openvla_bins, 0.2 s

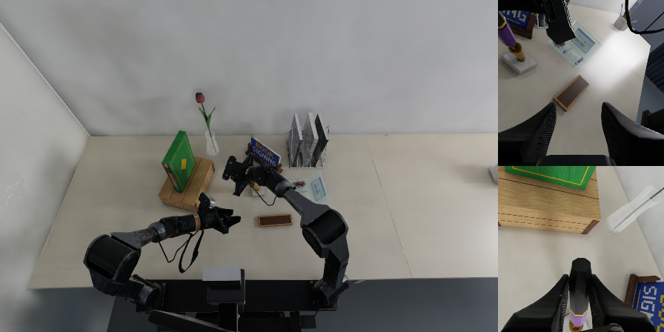R -54 32 1010, -48 3 88, 33 -92 21, 22. L -57 180 936, 85 -5 52, 51 32 -80, 49. Camera 1043, 1 -53 -85

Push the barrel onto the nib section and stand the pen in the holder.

129 129 130 128 128 128 0 128 128 128 128 128 128 127
